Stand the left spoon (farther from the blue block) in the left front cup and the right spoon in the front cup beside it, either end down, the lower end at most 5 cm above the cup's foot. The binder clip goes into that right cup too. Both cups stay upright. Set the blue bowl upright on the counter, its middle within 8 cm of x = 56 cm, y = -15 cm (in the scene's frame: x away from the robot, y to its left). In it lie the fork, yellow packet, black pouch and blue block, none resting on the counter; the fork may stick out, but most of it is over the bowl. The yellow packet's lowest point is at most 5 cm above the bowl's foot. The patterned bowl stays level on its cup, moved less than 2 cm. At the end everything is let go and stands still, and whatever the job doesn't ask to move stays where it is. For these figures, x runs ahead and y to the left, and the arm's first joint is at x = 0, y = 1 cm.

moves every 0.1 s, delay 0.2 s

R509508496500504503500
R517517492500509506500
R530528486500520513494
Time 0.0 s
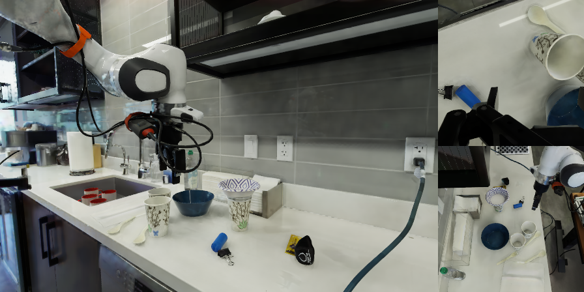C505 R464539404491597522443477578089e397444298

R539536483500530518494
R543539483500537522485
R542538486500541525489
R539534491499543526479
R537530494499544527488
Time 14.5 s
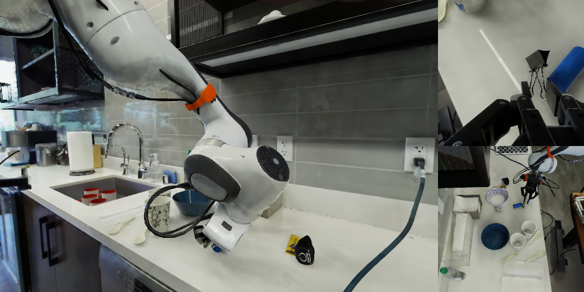C505 R493579390467573560592510539025e431452320

R486493493497500503490
R487494493497500503490
R488494494498500503490
R490493496499500503490
R493494497
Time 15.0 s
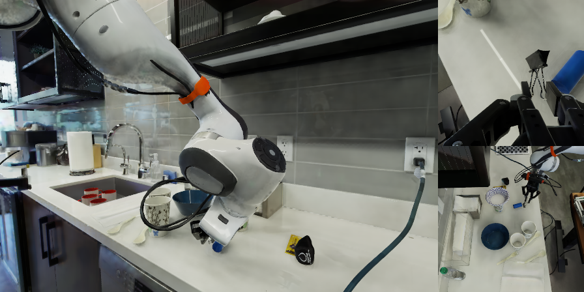C505 R491576389466573559592511539025e428450317

R496496498
R499499499
hold
R501502500
R502502500
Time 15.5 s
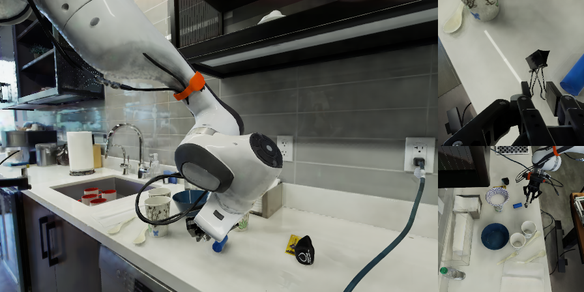C505 R489574388465573559591513539025e426449316

R501502501
R501502501
R501502501
R501502501
R502502501
R502502501
R502501501
R502501501
R502500501
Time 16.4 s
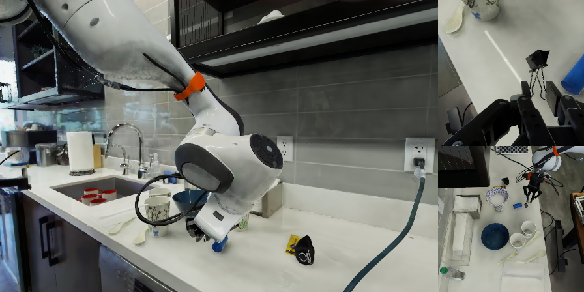C505 R488574388465573559591513538025e426449316

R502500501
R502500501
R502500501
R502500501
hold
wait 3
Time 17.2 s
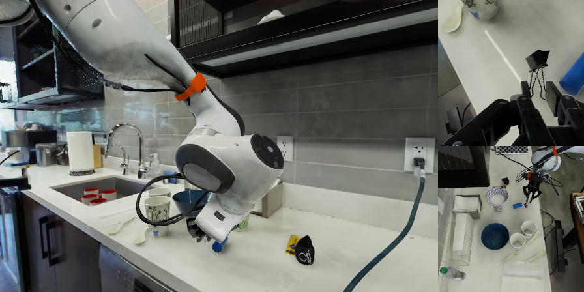C505 R489575388465573559591513539025e425449316

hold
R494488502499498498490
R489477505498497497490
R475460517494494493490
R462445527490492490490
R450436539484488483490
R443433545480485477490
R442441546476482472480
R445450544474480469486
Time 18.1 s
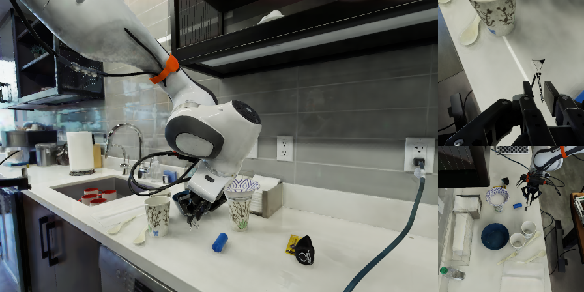C505 R480561397465582546586509550017e416446312

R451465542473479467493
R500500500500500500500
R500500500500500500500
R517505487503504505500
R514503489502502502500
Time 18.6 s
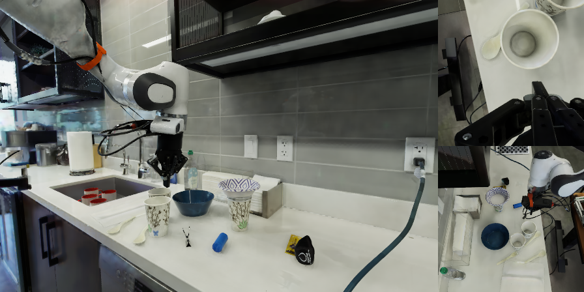C505 R460546413485597516573500569000e404444308

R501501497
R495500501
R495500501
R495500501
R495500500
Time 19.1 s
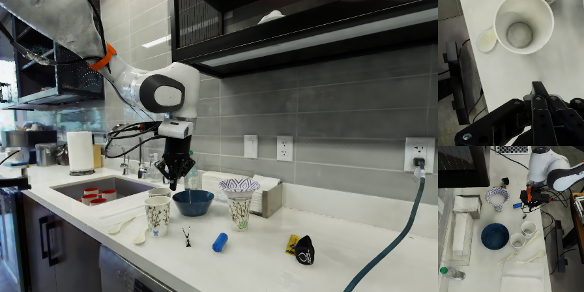C505 R465547410483597518575501566000e405444309

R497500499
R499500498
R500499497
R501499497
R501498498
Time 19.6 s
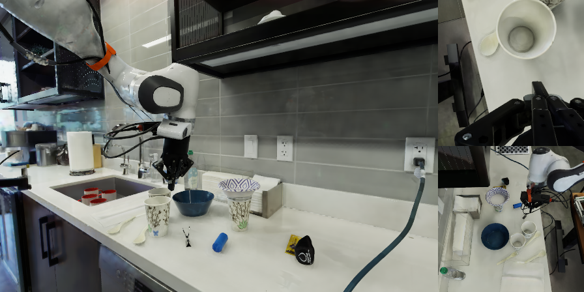C505 R463548410482596519574501567000e405444309

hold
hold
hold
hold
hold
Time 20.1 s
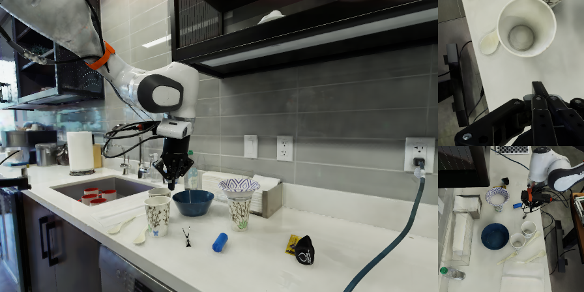C505 R464547410482597519575501567000e405444308

hold
R504510500500494501500
R508518499501487502500
R513528498501475504514
R517535498501465506514
R518537499501458508527
R518535502501454510518
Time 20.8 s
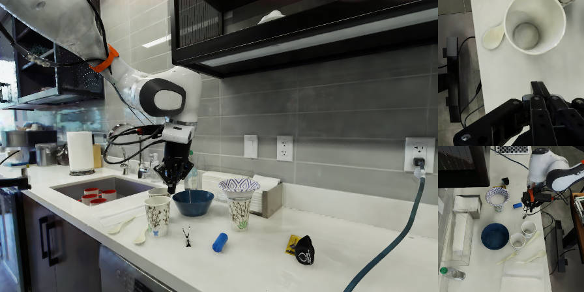C505 R464551408479596517563500577007e407445310

R519534504501451510526
R520534504501450510519
R521534503500455509511
R523533501499459507500
R522530500498469505500
